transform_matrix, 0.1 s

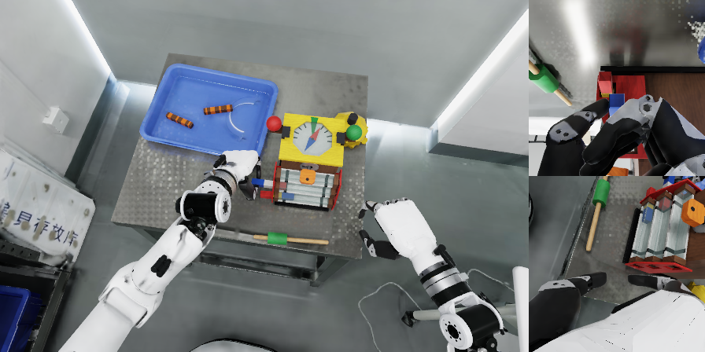R 446 -196 129, 20 56 -80, 85 30 43, 22, tips -5 115 211, -5 155 203, -15 117 145, -33 120 143, -51 125 142. L 515 33 72, 5 -70 -71, 100 7 -1, 13, tips 86 107 175, 86 152 179, 74 120 126, 90 120 117, 107 125 111. Camera 220 -48 799, 40 9 -91, 21 -98 0
right matrix: -0.481 0.852 0.205 0.446 0.771 0.300 0.562 -0.196 0.418 0.429 -0.801 0.129; gripper: 0.022; thumb: -0.005 0.115 0.211; index: -0.005 0.155 0.203; middle: -0.015 0.117 0.145; ring: -0.033 0.120 0.143; little: -0.051 0.125 0.142
left matrix: -0.057 0.997 0.047 0.515 0.710 0.074 -0.700 0.033 -0.702 -0.007 -0.712 0.072; gripper: 0.013; thumb: 0.086 0.107 0.175; index: 0.086 0.152 0.179; middle: 0.074 0.120 0.126; ring: 0.090 0.120 0.117; little: 0.107 0.125 0.111

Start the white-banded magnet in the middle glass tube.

right matrix: -0.482 0.852 0.205 0.446 0.771 0.301 0.562 -0.196 0.417 0.428 -0.802 0.129; gripper: 0.027; index: -0.005 0.154 0.203
left matrix: -0.057 0.997 0.045 0.516 0.710 0.072 -0.701 0.021 -0.702 -0.008 -0.712 0.072; gripper: 0.000
